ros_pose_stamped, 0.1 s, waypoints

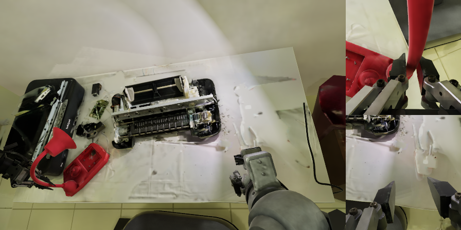R 268 -251 219, 42 14 -90, 32 -95 0, 44. L 180 385 149, -26 -52 -81, -95 30 11, 14. Camera 146 -221 857, 39 26 -89, 11 -97 -23
right_pose: {position: {x: 0.2679, y: -0.2510, z: 0.2190}, orientation: {x: -0.961, y: -0.160, z: -0.224, w: 0.035}}
right_gripper: {position: 0.0442}
left_pose: {position: {x: 0.1798, y: 0.3845, z: 0.1489}, orientation: {x: 0.576, y: -0.758, z: 0.137, w: 0.273}}
left_gripper: {position: 0.0135}

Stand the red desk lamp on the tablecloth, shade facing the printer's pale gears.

right_pose: {position: {x: 0.2681, y: -0.2508, z: 0.2190}, orientation: {x: -0.961, y: -0.160, z: -0.223, w: 0.034}}
right_gripper: {position: 0.0451}
left_pose: {position: {x: 0.1820, y: 0.3828, z: 0.1504}, orientation: {x: 0.575, y: -0.758, z: 0.141, w: 0.273}}
left_gripper: {position: 0.0445}
